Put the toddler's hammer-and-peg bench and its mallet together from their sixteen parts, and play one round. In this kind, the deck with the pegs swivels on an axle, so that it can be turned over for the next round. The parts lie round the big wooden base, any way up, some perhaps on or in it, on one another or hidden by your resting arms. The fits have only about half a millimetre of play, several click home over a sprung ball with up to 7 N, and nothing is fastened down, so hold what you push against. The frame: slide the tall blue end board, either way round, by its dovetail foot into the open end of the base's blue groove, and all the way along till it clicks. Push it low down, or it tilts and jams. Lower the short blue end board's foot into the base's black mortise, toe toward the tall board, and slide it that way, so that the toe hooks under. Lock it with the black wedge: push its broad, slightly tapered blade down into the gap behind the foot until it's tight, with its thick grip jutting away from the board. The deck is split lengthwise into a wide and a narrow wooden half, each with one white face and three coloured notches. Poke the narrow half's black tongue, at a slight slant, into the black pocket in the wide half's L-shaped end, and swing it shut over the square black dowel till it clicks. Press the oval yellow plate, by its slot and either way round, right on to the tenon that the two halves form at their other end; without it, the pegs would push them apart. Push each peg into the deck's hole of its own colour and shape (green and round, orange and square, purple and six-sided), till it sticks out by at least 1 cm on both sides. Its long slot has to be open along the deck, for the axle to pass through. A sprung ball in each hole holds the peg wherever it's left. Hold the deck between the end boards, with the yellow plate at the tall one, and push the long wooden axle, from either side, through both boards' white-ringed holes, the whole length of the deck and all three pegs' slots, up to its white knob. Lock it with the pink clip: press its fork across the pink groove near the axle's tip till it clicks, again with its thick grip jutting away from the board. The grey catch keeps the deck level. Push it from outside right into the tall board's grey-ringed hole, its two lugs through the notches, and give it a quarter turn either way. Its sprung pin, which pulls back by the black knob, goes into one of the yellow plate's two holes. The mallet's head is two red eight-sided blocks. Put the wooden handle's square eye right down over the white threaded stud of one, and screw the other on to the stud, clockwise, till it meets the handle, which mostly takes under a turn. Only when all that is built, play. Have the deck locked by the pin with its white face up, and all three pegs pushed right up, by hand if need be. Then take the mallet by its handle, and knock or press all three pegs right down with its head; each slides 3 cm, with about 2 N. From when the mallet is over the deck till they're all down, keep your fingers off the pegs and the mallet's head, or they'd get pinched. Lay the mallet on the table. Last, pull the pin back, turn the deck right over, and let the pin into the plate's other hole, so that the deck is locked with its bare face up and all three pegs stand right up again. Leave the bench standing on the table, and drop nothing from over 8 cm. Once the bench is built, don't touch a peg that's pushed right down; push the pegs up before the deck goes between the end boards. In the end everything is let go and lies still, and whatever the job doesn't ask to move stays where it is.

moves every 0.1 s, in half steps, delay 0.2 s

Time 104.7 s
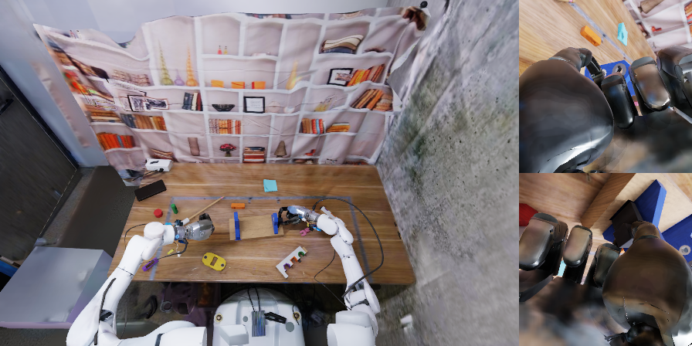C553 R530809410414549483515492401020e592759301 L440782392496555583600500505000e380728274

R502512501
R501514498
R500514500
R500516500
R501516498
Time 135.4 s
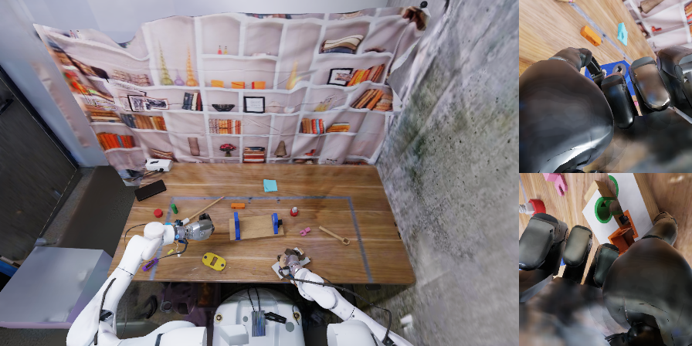C553 R542821358520597515558501419077e612754259 L440782392496555583600500505000e380728274

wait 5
R501500498500500500520
R500498500500500500520
R500496500500500500518
R496490503
R496474503
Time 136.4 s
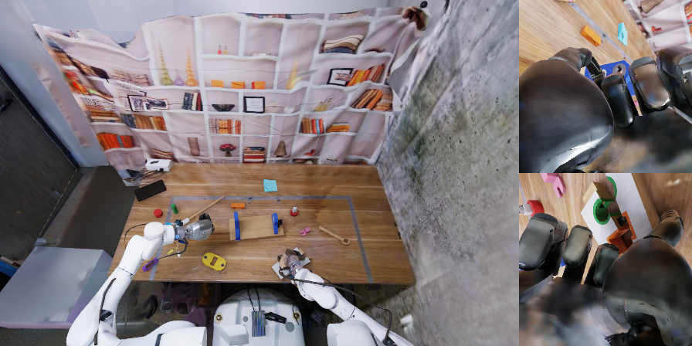C553 R543822358521597514558500419091e612754259 L440782392496555583600500505000e380728274

R495458504
R487452502499500506500
R480454498495500513500
R472470493487500523500
R468484491482500529500
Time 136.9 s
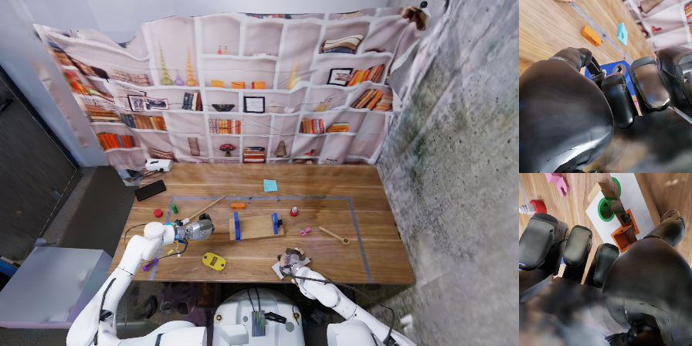C553 R541816356516598510558499419092e613753259 L440782392496555583600500505000e380728274

R466492490481498530500
R468494491483500530500
R484494500493500517500
R485496498491500516500
R475498491487500520500
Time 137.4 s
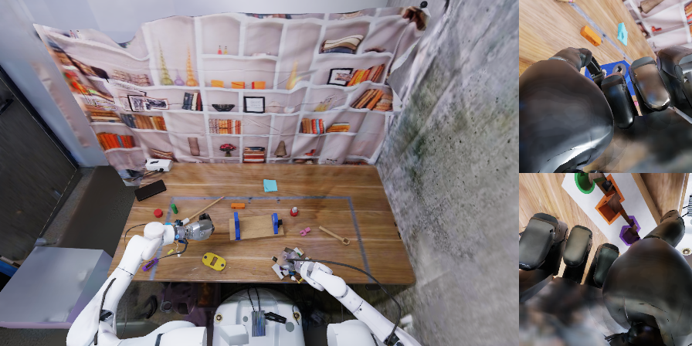C553 R533815352494600494559499419092e615751260 L440782392496555583600500505000e380728274

R480496495489500519500
R487494502496500511500
R489498503497500510500
R485500498494500510500
R487500499494500510500
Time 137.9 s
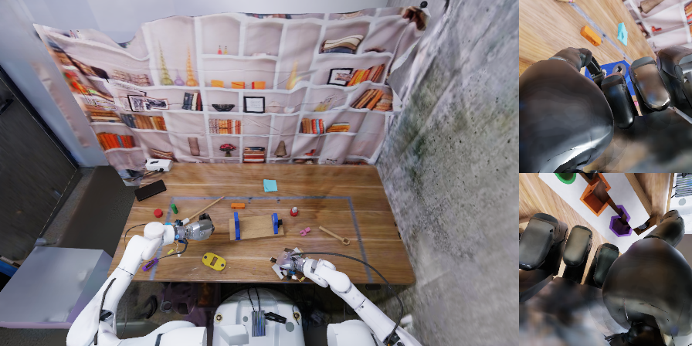C553 R529816349481597485560499420092e615751261 L440782392496555583600500505000e380728274

R486498501496500511500
R486500501496500511500
R487500502495500509500
R491496504
R493494505
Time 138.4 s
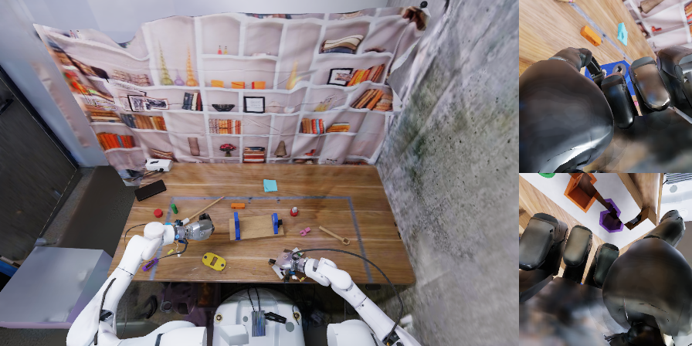C553 R527818348473594478560499420092e614752261 L440782392496555583600500505000e380728274

R494494503
R494494503
R494494503
R496494503
R497496501
hold
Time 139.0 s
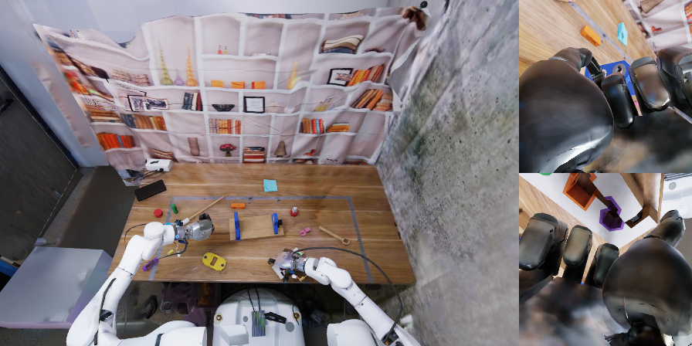C553 R526818348473594478560499420092e614752262 L440782392496555583600500505000e380728274

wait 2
R499508502
R501516503
R501518498
R501516498500500500500
R499516497
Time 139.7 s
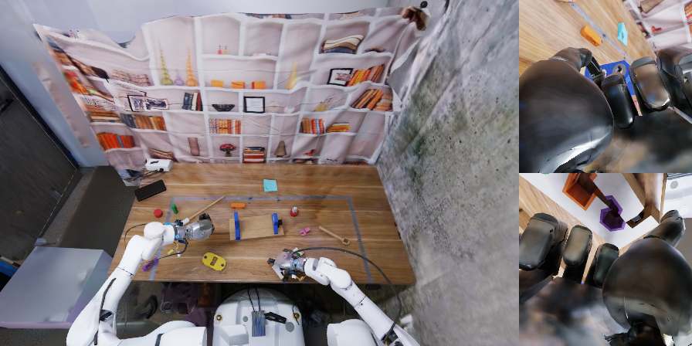C553 R526819349472594479560500420092e614753262 L440782392496555583600500505000e380728274

R500518496
R500518496
R500518496
R500514496
R499508497500500500460
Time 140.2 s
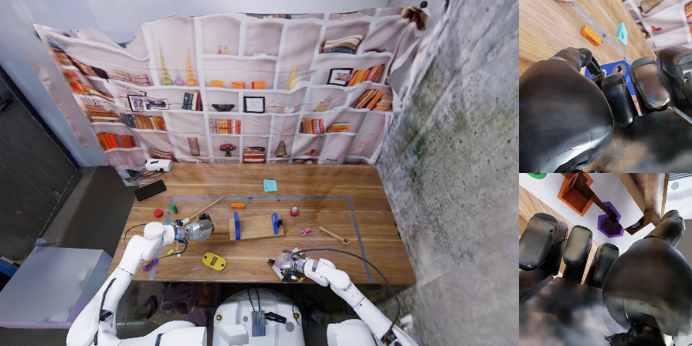C553 R526822349472594479560500420092e613753261 L440782392496555583600500505000e380728274

R501504498500500500460
R501504498500500500460
R499502497500500500460
R500502496500500500460
R501502498500500500460
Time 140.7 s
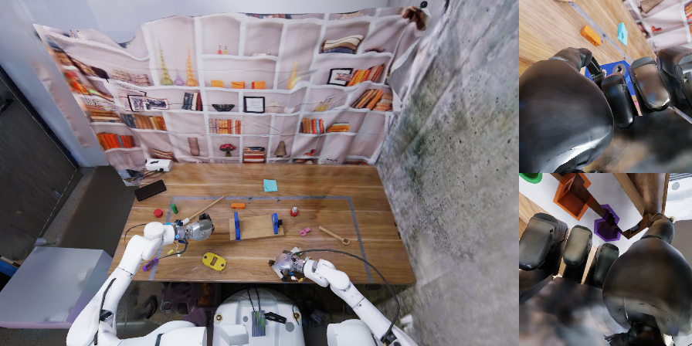C553 R526823349472594480560501420068e613753261 L440782392496555583600500505000e380728274

R501502498
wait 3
R502502501
R503504502
R505504503
R509502505
R510502506
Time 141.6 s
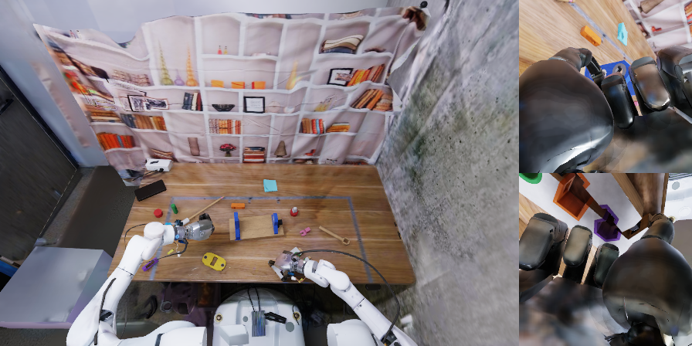C553 R526823349472594480560501420068e613753261 L440782392496555583600500505000e380728274

R512504507
R513504510
R515502511
R515502511
R513504510
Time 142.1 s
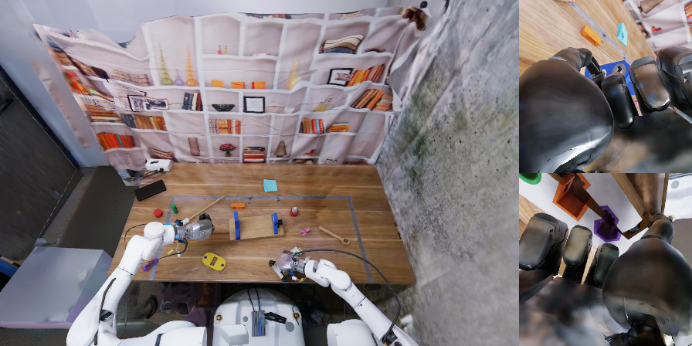C553 R526823349471593479560501420068e613753261 L440782392496555583600500505000e380728274

R510504506
R510502506
R510502508
R510502508
R509502505
R509502505
R507502504
R504500505
R506500506500502500490
R508500507500504500490
R509500505
R505500503500504500490
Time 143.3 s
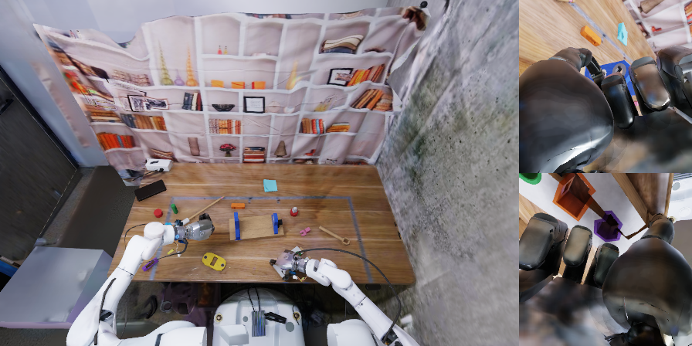C553 R528823350471594480559501420068e614753261 L440782392496555583600500505000e380728274

hold
hold
hold
hold
R502500501500504500490
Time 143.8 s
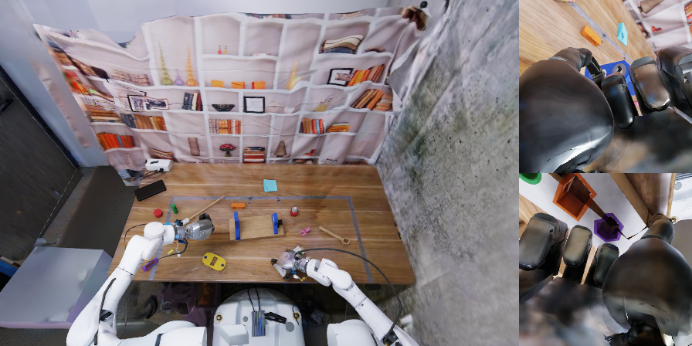C553 R528823350471594480558501419068e613753260 L440782392496555583600500505000e380728274

R502500501500506500490
R502500501500508500490
R503500502500508500490
R502500501500508500490
R502500501500508500490
hold
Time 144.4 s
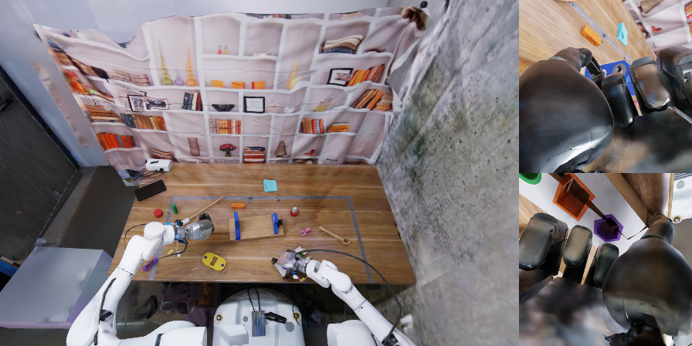C553 R529823351470594482553501415068e613753258 L440782392496555583600500505000e380728274

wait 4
R500502500
R500500500
hold
R500500500500500500526
R500500500500500500526
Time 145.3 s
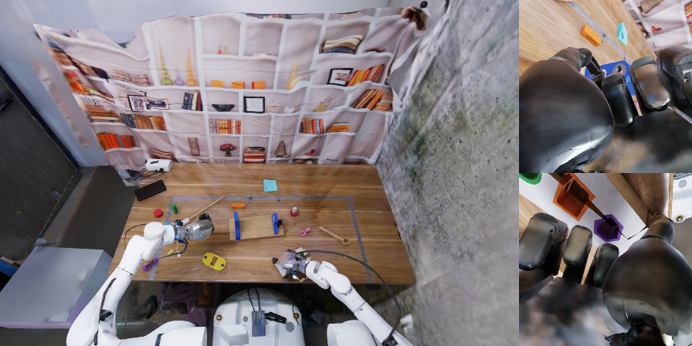C553 R529823351469594483551501414068e612754257 L440782392496555583600500505000e380728274

R500500500500500500522
R496496500500500500505
R496496500
R496496500
R497498501
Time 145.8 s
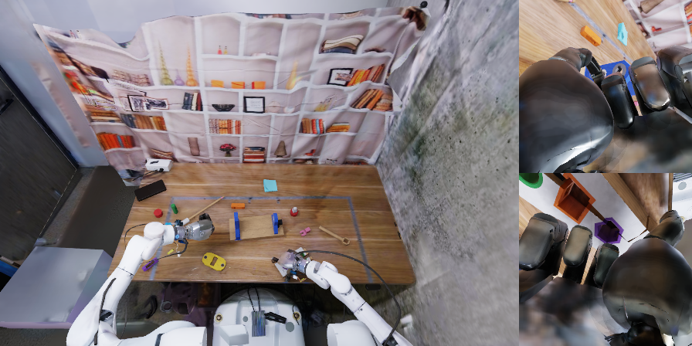C553 R530823351470594483551500414090e612754257 L440782392496555583600500505000e380728274

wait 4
R502488501 L528508491499504493540
R503478502 L554518482500508484540
R509472505 L570526473500512479540
R510484503 L546522480499506486540
R510484503 L545520481500508488540
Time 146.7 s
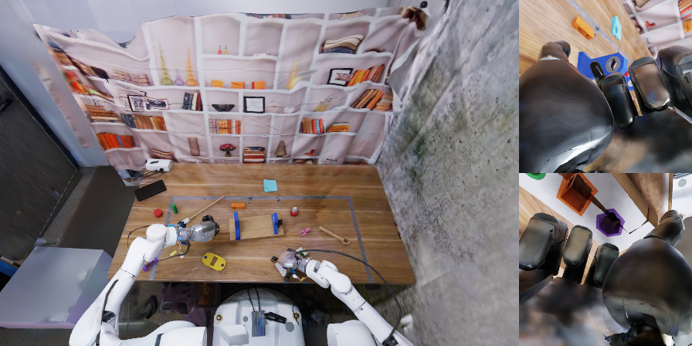C553 R529820351469594483551501414090e613753258 L448784390504555584600491501044e382732273

R510480503 L557520479501512487531
R510474506 L569526475498514483516
R509482505 L545518484498508487506e505508507
R521478521 L545516484500510491500e503504511
R533472535 L554522482503514490500
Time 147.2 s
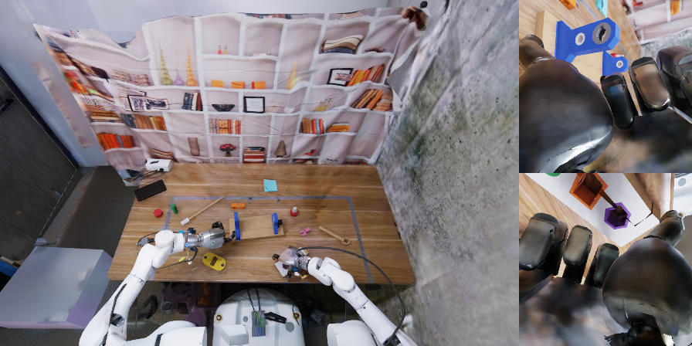C553 R531815352469594483551501414090e614752259 L461788385518554582598479493091e385739273

R545464550 L569528475501518487500
R534476537 L546518482499510490500
R532474536 L547514485499512493500e507506520
R536470538 L558518482502518492500e509506528
R544464552 L568526476502522492500
